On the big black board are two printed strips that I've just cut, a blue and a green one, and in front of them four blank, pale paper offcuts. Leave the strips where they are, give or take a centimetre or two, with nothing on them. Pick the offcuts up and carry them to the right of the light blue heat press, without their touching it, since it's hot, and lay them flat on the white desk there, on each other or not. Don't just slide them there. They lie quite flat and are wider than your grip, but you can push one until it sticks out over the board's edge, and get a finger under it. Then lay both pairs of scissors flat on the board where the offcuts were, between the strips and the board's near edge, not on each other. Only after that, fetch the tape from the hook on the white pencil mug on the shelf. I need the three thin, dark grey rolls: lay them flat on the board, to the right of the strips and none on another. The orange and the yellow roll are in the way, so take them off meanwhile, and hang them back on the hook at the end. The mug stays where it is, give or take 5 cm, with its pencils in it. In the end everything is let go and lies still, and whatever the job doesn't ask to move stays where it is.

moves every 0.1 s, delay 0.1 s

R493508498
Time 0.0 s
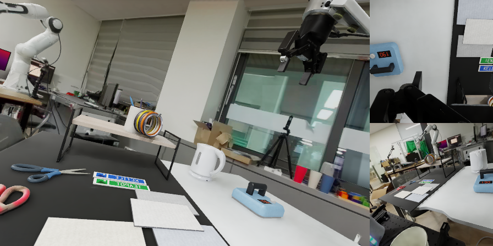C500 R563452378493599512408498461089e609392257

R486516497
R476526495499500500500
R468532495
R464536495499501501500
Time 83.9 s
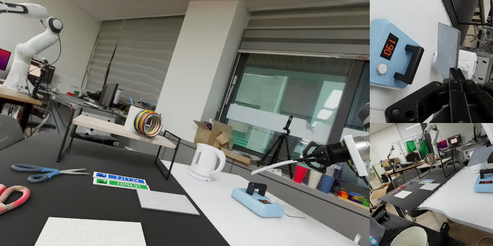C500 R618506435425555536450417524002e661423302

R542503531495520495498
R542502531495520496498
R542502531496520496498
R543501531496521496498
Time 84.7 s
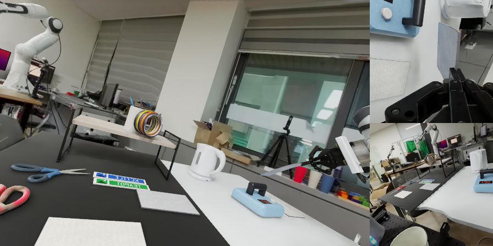C500 R640507455444558560461418543002e659424310

R540513527495519497498
R538522524495518497498
R536529522495518497498
R527523516496514497498
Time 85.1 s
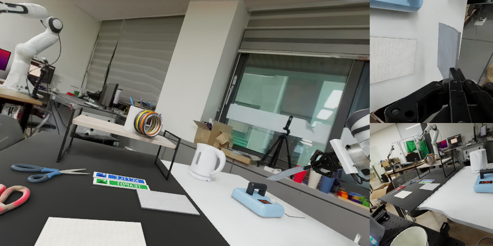C500 R650512463456561566467421552002e657426317

R520528512497510498498
R515535508497508499498
R515543505497508499498
R513537504497507499498
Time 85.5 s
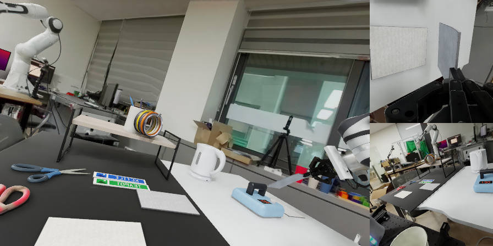C500 R654521466463564567470424557002e656429322

R511539504497506499498
R510540503497505498498
R510544502497504498498
R509536502498503498498
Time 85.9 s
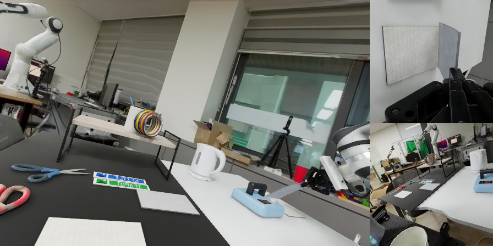C500 R655533466466567566472426561002e657434326

R509538501498503497498
R510540500499502497498e502522512
R510536500499502496498
R510534499500502497498
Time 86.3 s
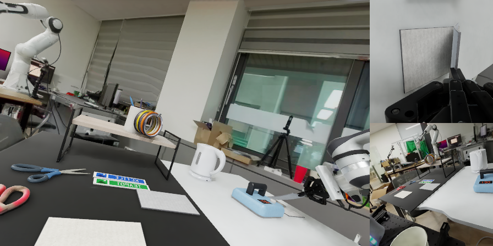C500 R655544465467569565472428563002e657440329

R510530499500502498498
R510526498
R511523498
R510519498501502498498
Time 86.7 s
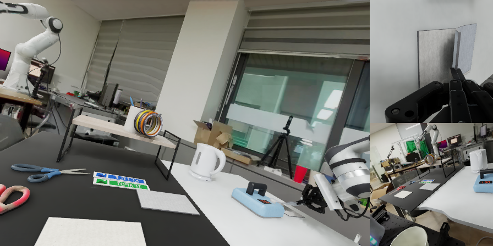C500 R656553464467570564472428564002e658445331

R510516499501502498498
R509513499
R509512499
R509509499
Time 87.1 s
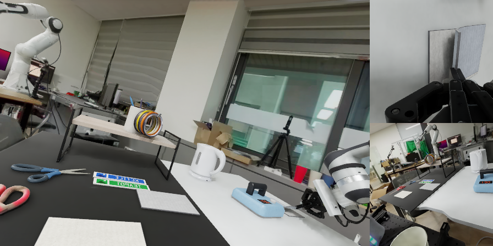C500 R656558464468569564472428563002e659448332

R509510498
R509510498
R509509498
R508506498500502498523
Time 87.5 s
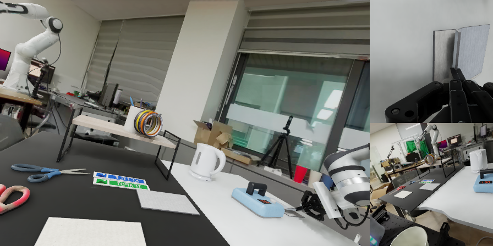C500 R656560464468569564472428563002e659450332

R508504499500502498523
R508503499500502498520
R508502499500502498512
R508502499
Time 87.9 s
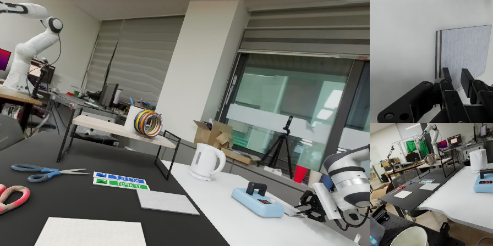C500 R657560464468569565472428563023e660451332

R506502499
R504502499
R502501500
hold
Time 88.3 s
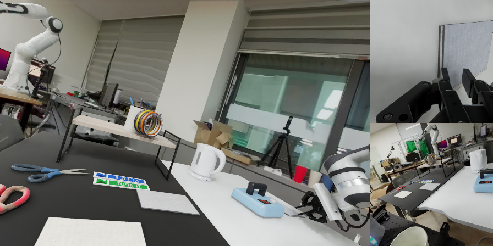C500 R658561463470570565472428564025e660451332

hold
hold
hold
hold
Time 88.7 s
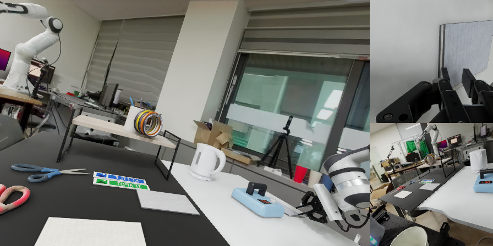C500 R659561463470570565471428564025e660451332

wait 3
R502493491
R504486482499499500500
R494468469496493498500
R481450457492487496500
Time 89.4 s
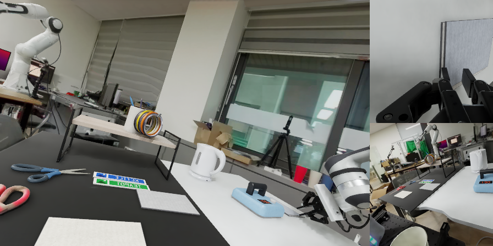C500 R660561463471570565471428564025e660449331

R462441448488481494500
R465452454489485495500
R459457448487484493500
R457474447488485493500
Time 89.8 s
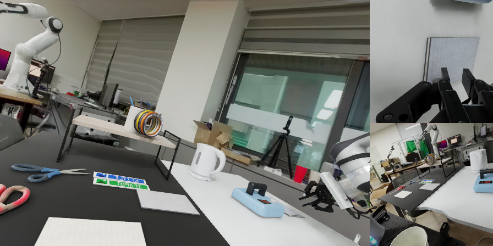C500 R653547456465574558459433562025e657435327

R454486447488485493500
R454492450489485493500
R463496458491488494500
R464496461492488494500
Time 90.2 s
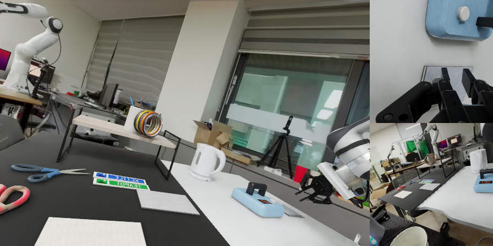C500 R641542447463580547447440560025e650423325

R462497461492488493500
R458497460492486493500
R465496465493489494500
R465495464493488494500
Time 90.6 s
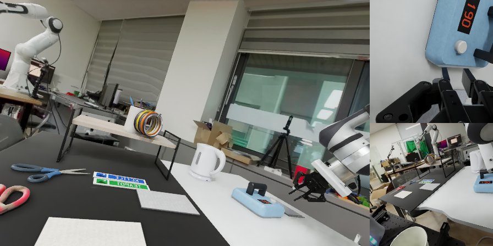C500 R630542440462584539438445556025e645417325

R464495463493488493500
R460495461493486493500e463468496
R466495465493489494500
R465494464493488493500
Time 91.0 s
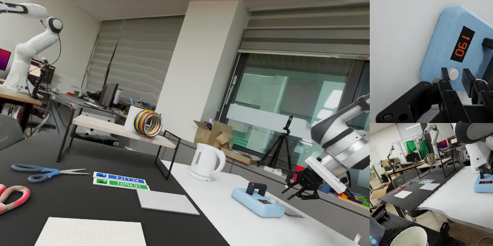C500 R619542434462587532429451550025e639412325

R465494463493488493500
R462495461493487492500
R471496464494489493500
R470497464494489493500
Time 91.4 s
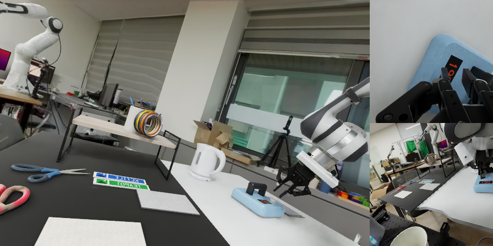C500 R607541429463590524421456544025e632407326

R469498463494488493500
R465499462494487492500
R471499467494490493500
R469499467495490493500
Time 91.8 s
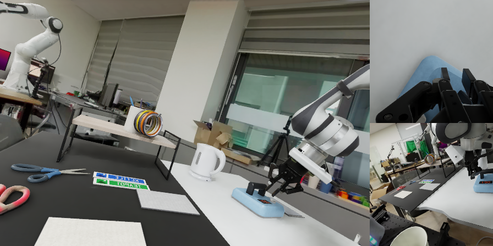C500 R596541423465592518415461535025e626404326

R468499468495490492500
R465500466495489492500
R472500470496492493500
R472501471496492493500
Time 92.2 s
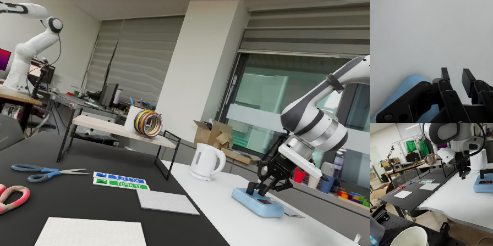C500 R584542417468594512410466527025e619402327

R472502471497492492500
R468503471497491492500
R474502475498493493500
R473502476499493492500
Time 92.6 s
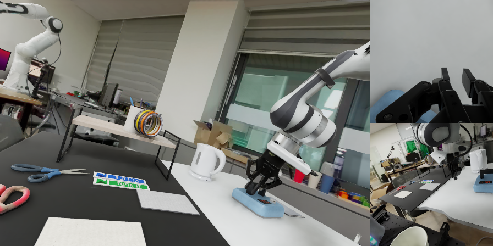C500 R572543412472596507407471520025e613400327

R473503477500492492500
R468505476500492492500
R475504479500494493500
R474504479500494493500
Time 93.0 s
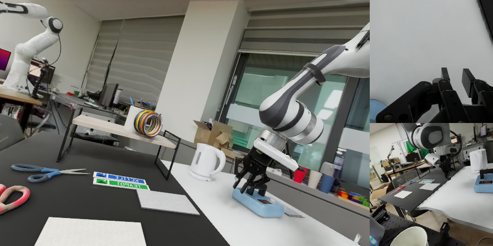C500 R561544408476597505404476512025e607400329

R473504480500493493500
R469504479500492493500
R475502482500493494500
R473502483501493494500
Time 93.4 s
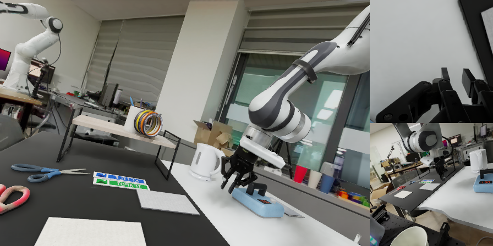C500 R550546403481598503402480505025e600400330

R472503484501493494500
R468504484501493493500
R474503486500494494500e474499497
R471504487500494495500
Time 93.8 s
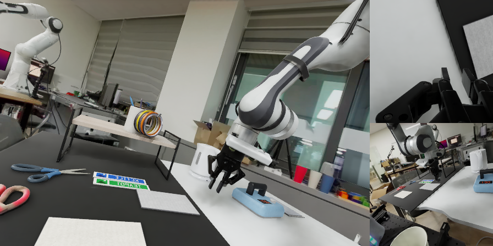C500 R539548399485599503401485497025e594401331

R470504487499493494500
R466506485499492494500
R473506487498493494500
R472509486498493494500
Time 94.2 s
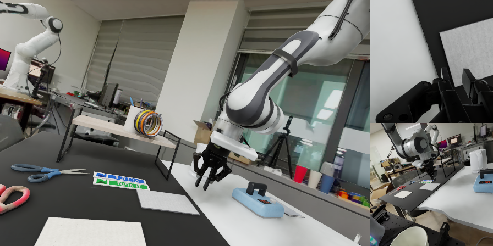C500 R527548395489599504401489490025e586401331

R471510487498493494500
R467512486498493493500
R473511488497494494500
R471511488497494494500
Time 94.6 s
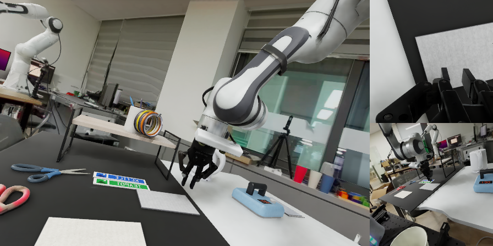C500 R516549391493600504402493482025e580403332

R470511488498493493500
R466511488498492492500
R472510489498493493500
R471510489498494494500
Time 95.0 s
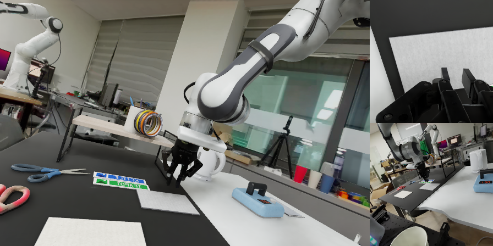C500 R504551388497600503403498475025e573406333

R473511491498494494500
R475511492498494494500
R478510492498494494500
R482509493498495494500e480512502
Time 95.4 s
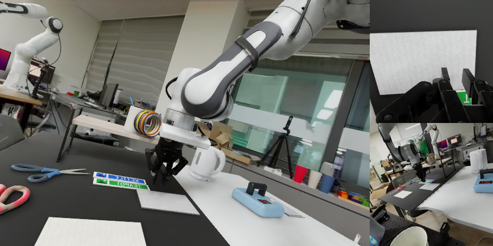C500 R494553384500600503405501469025e568409334

R491507496499497495500e486508501
R494506497499498495500
R496505496498498496500
R497505497498498496500
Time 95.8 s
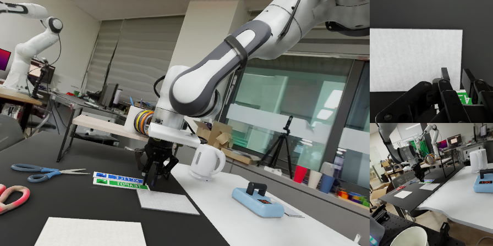C500 R489554383502600504406503465025e563412335

R497505496498498496500
R497505496498498496500
R497505495498498496500
R497505495499498496500
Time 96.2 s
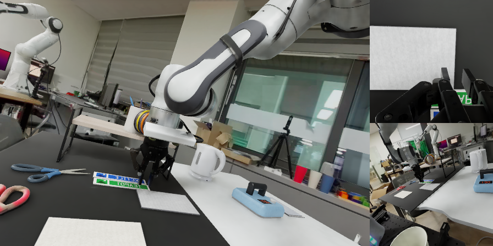C500 R486554382503600503407504464025e562413335

R500504496499498496500
R503504497499499496500
R505503498498500496500
R507503499498500497500
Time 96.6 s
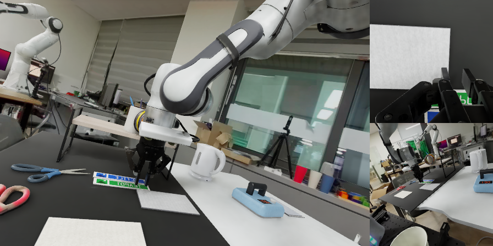C500 R484555382504600504408505462025e560414335

R507503498498500497500
R507503498498500497500
R505503498
R503501498
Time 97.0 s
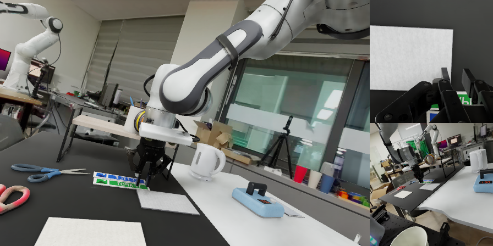C500 R485555382506600503408507462025e560414335

hold
hold
hold
hold
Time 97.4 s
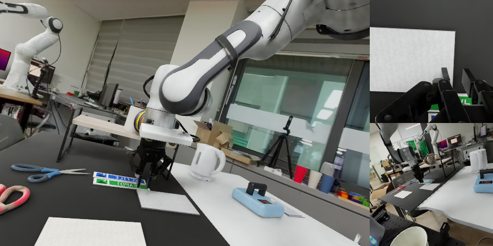C500 R486556381507600503408508463025e560415336

R499507499
R499512499
R499517499
R498517500
R497516501
R496514503
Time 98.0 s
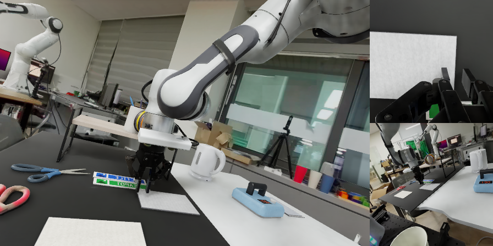C500 R486559380508600501408508462025e559416337

R496510504
R496508504502499502500
R496508504502499502500
R496508504502499502500
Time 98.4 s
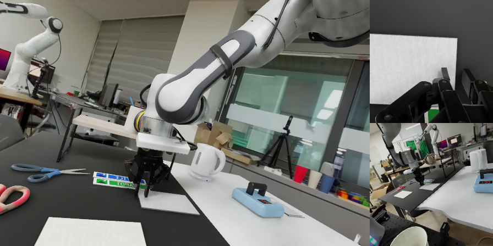C500 R486562380509600500408508463025e558418338

R496508504503499502500
R496506504503499502500
R496504504503499502500
R496503503502500502500
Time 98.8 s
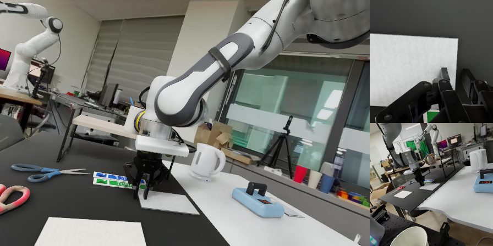C500 R486564380509600500408508462025e557419338

R496502504502500502500
R497502504502500502500
R498502503
R499502501
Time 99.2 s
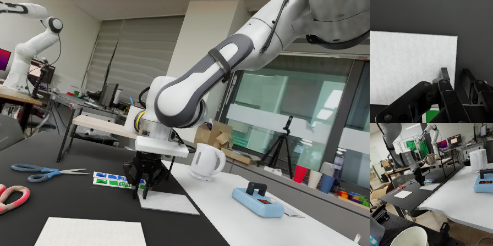C500 R486564381508600501408508461025e557420338

hold
hold
hold
hold
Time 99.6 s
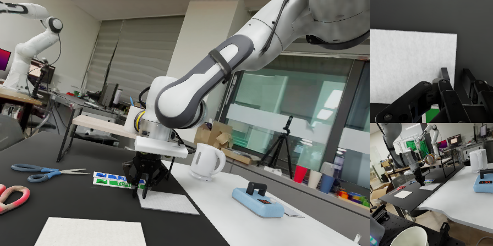C500 R485564381507600502408508462025e557420338

hold
R504501499
R506500500500501501500
R513499501500503500500
R520497503500505500500
R528496504500506500500
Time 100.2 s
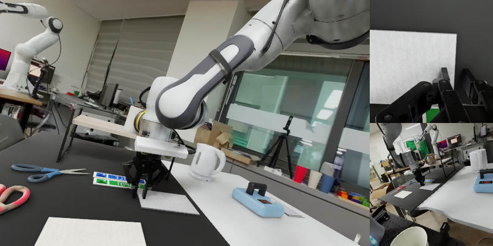C500 R485564382506600503407507463025e557419338

R535494505499507499500
R539494503499509499500
R539493501499510499500
R538492498499510499500
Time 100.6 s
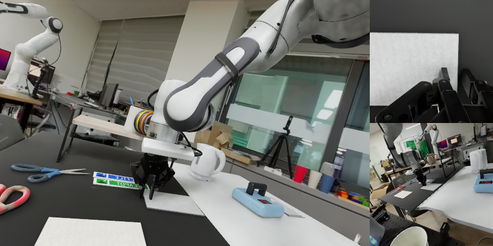C500 R491564384505600503405506470025e560418339

R535492495498508498500
R529492494498506498500
R525491494498504499500
R522490494498503499500
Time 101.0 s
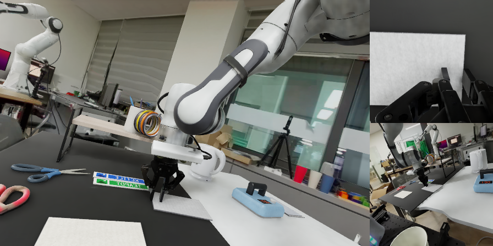C500 R498564385506600503403507476025e563416338

R520490494
R520490495
R517489495
R516489496
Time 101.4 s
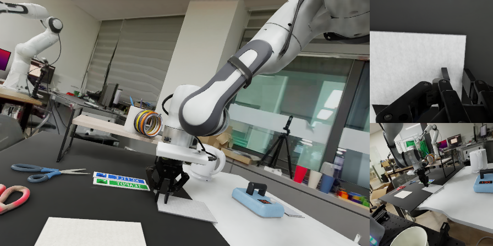C500 R502564385507600502403507478025e564415338

R516489496
R514489496
R511490496
R509490496
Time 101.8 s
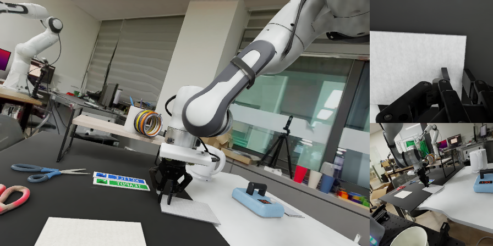C500 R504564385507600502403507479025e565414338

R508490496
R500500500500500500500
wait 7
R500489500
R501478500
R512476502498500508500
R524475504496499516500
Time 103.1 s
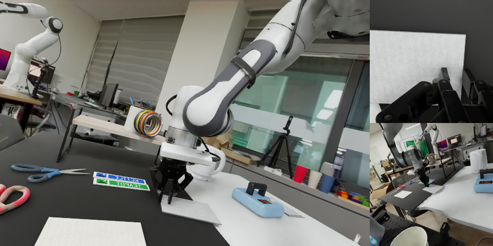C500 R504563386506600502402506479025e567413338

R537479505495499522500
R546484505494499525500
R546488504494499525500
R541489502495498526500
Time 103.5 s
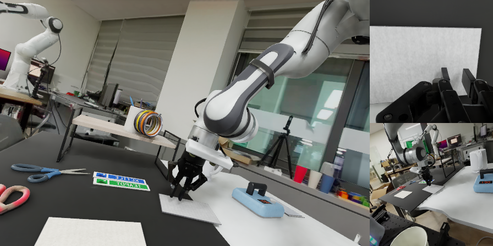C500 R514559389485599497403484480025e582410340

R534491502495498527506
R528493503495498529506
R525494506495499530506
R523493509495499532500
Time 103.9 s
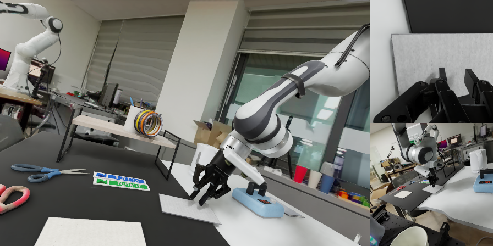C500 R529557390463592491410462481031e609414343

R521492511494499532500
R520490511494499533500e598567482
R519487514494499533500
R517486517495499531500
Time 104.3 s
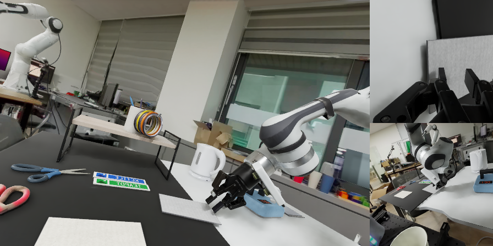C500 R541558390440579485422439485032e638428341

R510485517497499526500
R503492516499500520500
R498497513500499515500
R496500511500499511500
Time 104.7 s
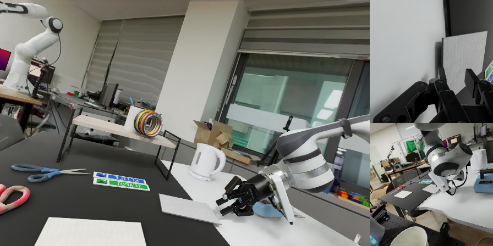C500 R547558392425564483437423488032e654442335

R497500510500498508500
R499501508500498506500
R500502508500498504500
R501503507500498503500
